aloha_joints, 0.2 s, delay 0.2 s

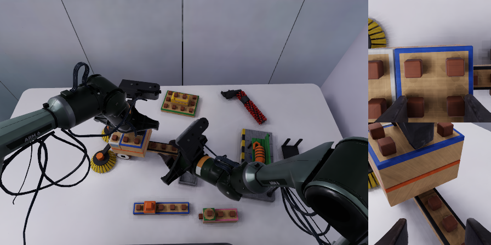R joints 43 107 -34 -8 -40 1, 301 6 112, 58 66 -47, 76 -65 1, 45. L joints -32 104 -77 9 54 -28, 350 102 148, 25 -5 -97, -19 -98 1, 45. Camera 2 -33 704, 55 -1 -83, -2 -100 0
[-0.556, 1.808, -1.348, 0.163, 0.938, -0.486, 0.45, 0.756, 1.874, -0.600, -0.135, -0.704, 0.020, 0.45]

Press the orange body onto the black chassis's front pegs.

[-0.553, 1.807, -1.363, 0.156, 0.951, -0.479, 0.00, 0.756, 1.874, -0.600, -0.135, -0.704, 0.020, 0.46]
